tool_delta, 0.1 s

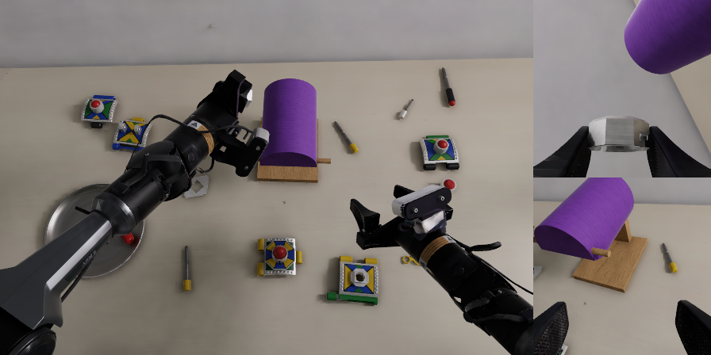R 166 681 277, -41 48 78, 91 20 36, 79. L -62 603 431, 39 42 82, -43 87 -24, 40. Camera 872, -2 90 43, 100 3 0

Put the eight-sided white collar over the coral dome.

R499470499514503502499 L536494479506517487460
